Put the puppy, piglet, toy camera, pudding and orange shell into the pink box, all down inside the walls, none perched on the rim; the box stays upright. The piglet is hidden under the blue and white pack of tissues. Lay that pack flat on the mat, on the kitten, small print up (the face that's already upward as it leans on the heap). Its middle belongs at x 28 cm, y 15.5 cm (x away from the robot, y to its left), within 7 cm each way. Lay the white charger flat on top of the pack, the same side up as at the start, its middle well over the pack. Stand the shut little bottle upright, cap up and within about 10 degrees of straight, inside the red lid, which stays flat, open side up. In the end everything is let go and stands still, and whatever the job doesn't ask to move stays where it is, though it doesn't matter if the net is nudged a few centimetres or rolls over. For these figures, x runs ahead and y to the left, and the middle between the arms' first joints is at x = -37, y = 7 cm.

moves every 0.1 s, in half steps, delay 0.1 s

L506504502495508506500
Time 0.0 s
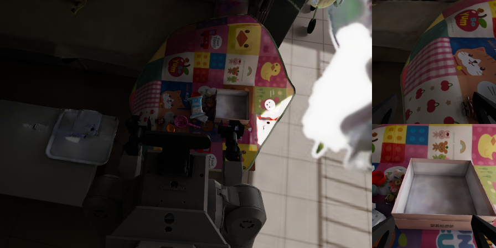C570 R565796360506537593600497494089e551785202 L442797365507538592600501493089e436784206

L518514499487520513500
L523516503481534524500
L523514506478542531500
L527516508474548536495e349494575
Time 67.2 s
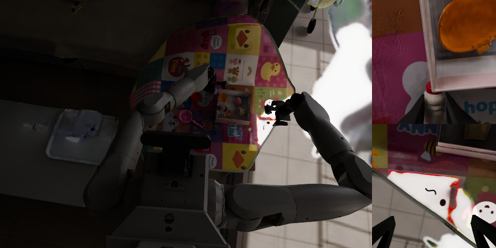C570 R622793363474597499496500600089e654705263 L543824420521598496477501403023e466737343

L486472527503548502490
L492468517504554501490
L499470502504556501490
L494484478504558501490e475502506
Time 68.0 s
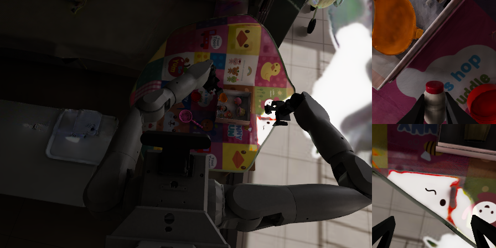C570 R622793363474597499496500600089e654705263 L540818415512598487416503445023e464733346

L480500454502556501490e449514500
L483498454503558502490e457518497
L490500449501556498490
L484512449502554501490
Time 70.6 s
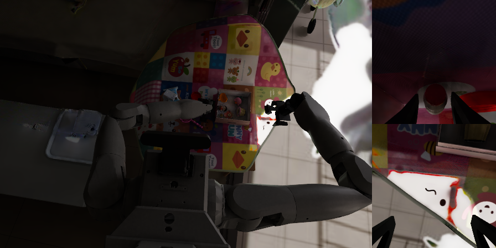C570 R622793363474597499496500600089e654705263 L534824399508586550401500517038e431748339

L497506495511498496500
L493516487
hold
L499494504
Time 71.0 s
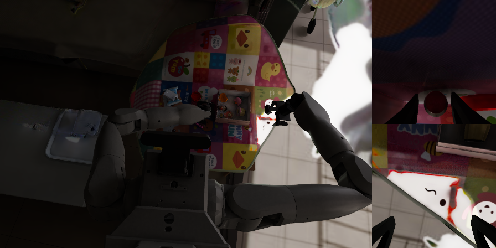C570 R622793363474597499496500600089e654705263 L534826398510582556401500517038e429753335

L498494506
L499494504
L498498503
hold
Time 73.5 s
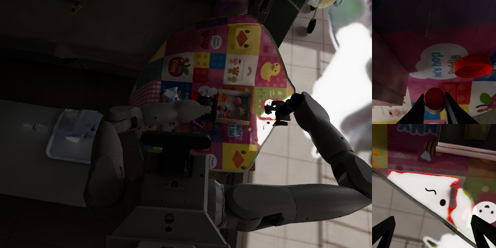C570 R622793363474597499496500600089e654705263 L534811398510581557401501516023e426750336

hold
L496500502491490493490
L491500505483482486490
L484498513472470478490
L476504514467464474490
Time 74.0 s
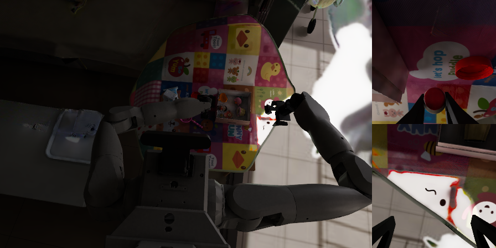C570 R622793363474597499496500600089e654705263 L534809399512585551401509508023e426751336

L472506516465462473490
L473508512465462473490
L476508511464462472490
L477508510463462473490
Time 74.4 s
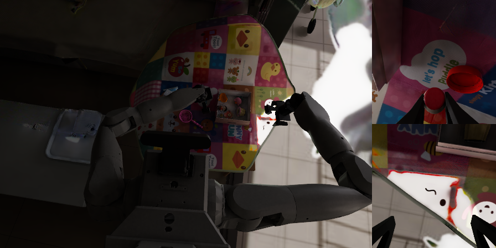C570 R622793363474597499496500600089e654705263 L530809403520592532406528479023e424754333

L476508511463462473490
L477506513464462472490
L477506513464462472490
L476508511463462473490
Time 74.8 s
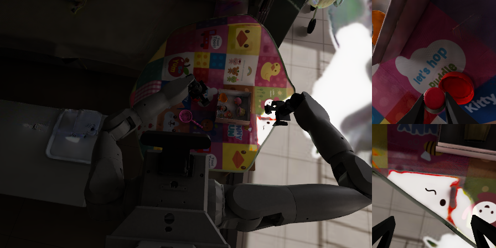C570 R622793363474597499496500600089e654705263 L526808406533593515423536448023e424758330

L478510508463462473490
L481512508463462473490
L488516503463462473490
L490518503463462473490
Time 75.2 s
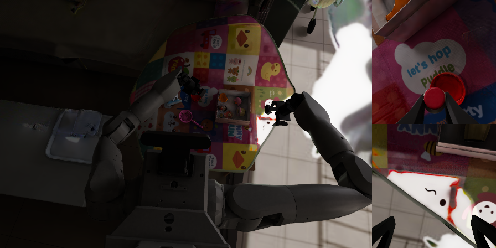C570 R622793363474597499496500600089e654705263 L521808410549587503448532421023e424762326

L498518499462464470490
L504520495462464470490
L504524495463464473490
L506528492464464474490
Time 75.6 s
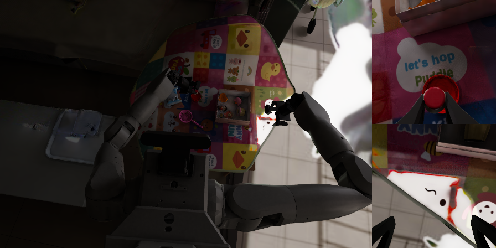C570 R622793363474597499496500600089e654705263 L519810411566575496476516404023e426767321

L509524492472474478490
L510520490480482484490
L509512492491492493490
L511502493
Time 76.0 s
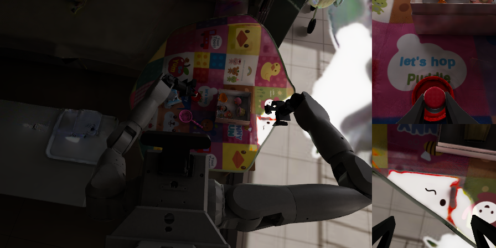C570 R622793363474597499496500600089e654705263 L518815410576565496494501400023e428772316

L507492501
L507492501
L506494502
L507494501
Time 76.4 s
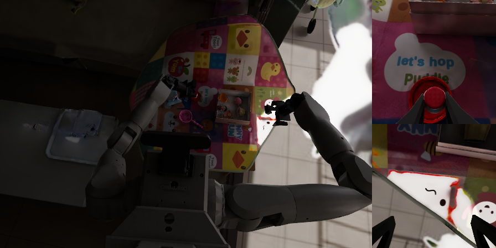C570 R622793363474597499496500600089e654705263 L518816410576565496495500400023e428772315

L507496501
L504496501
hold
hold
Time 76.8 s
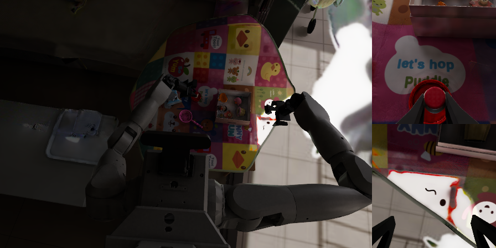C570 R622793363474597499496500600089e654705263 L519815410576564496494500400023e429772316

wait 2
L503514502
L509528505
L509530502
L506522499
L501520498
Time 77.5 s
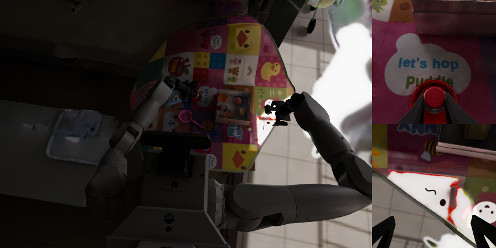C570 R622793363474597499496500600089e654705263 L520818411577564496495500400023e431772316

L500518500
L500514497
L500508497
L500506497
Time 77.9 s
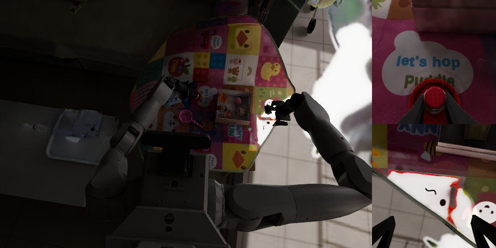C570 R622793363474597499496500600089e654705263 L520820411577564496495500400023e432772316

L500506497
L501504498
L501504498
L501504498
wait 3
L498500499500500500524
L498500499500500500524
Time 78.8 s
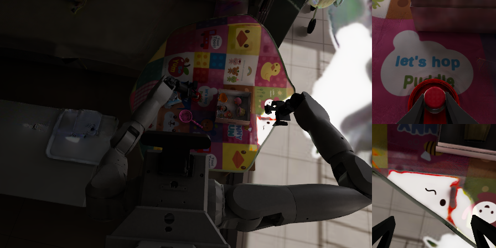C570 R622793363474597499496500600089e654705263 L521821411577564496495501400024e432772316

L500500500500500500521
hold
hold
hold
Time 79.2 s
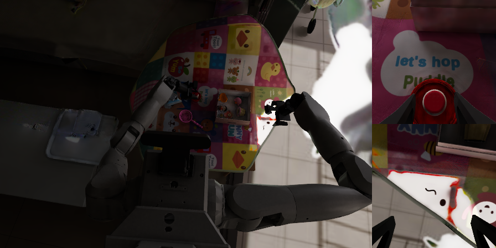C570 R622793363474597499496500600089e654705263 L521821411577564496495501400045e432772316

hold
L486482502
L473462502
L465442503
L450436509
L448414508
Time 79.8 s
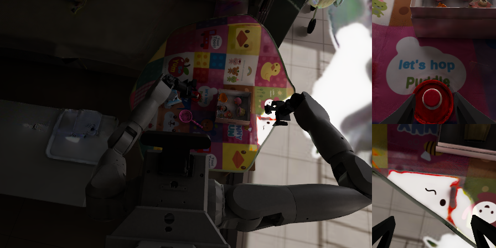C570 R622793363474597499496500600089e654705263 L518813411577564496494501400045e428772316

L452394503
L424400499
L393420497502502501500
L359464491500504503500
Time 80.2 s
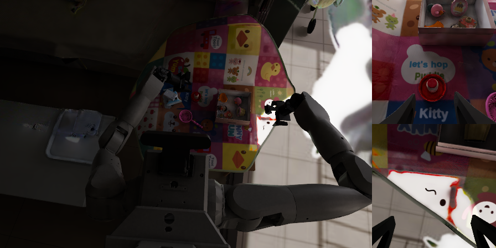C570 R622793363474597499496500600089e654705263 L508793410577563496493502400045e417769316

L346500489498504503500
L350514481498504503500
L354512479499504502500
L356508479499504502500
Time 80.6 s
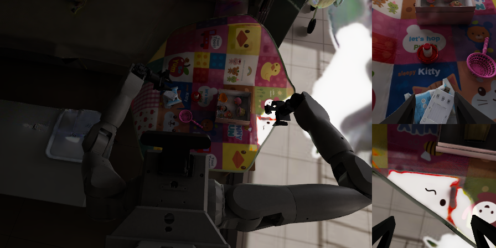C570 R622793363474597499496500600089e654705263 L480791408577564493489501401045e401765311

L354504482499504502500
L351504482499504502500
L351504485499504502500e419456474
L374506485499504502500e428454479
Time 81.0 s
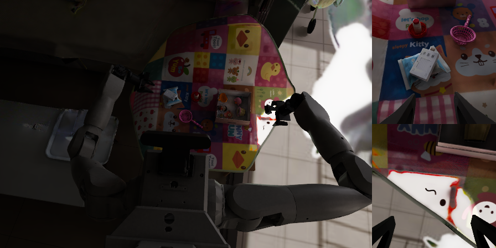C570 R622793363474597499496500600089e654705263 L454791405577563489485502401045e387761305

L391506486
L440496496
L480496500
L504500498
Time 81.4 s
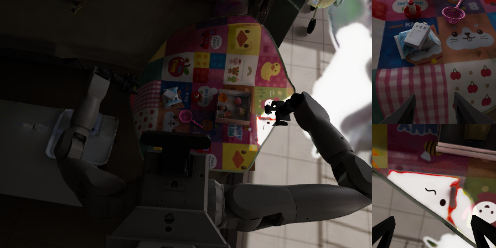C570 R622793363474597499496500600089e654705263 L436792403575565489485501401045e378755302

L507500498
L504500498
hold
hold
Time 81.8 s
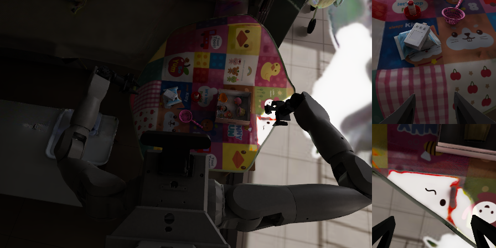C570 R622793363474597499496500600089e654705263 L436792403576564488484501401045e378755302

hold
hold
hold
hold
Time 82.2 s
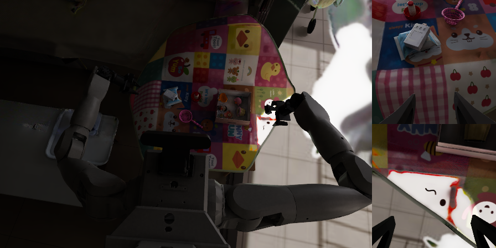C570 R622793363474597499496500600089e654705263 L436792403576564488484501401045e378755302

hold
hold
hold
hold
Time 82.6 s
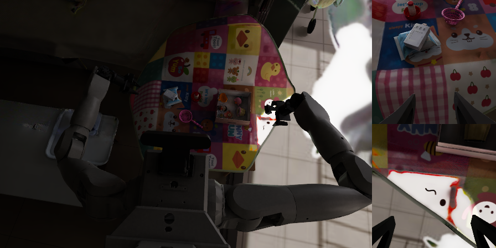C570 R622793363474597499496500600089e654705263 L436792403576564488484501401045e378755302

hold
hold
hold
hold
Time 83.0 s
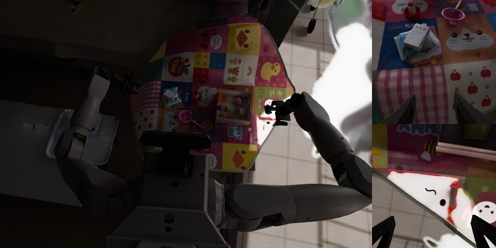C570 R622793363474597499496500600089e654705263 L436792403576564488484501401045e378755302

done
